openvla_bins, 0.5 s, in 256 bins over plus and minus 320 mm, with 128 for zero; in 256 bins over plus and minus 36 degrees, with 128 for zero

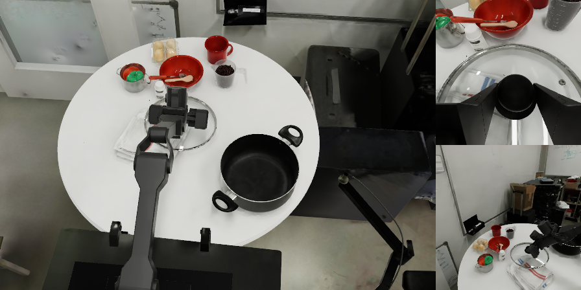R -125 -103 1462, 0 -20 98, 99 10 2, 41. Camera 1266, 0 -54 -84

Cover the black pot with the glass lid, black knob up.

127 121 118 135 133 124 0
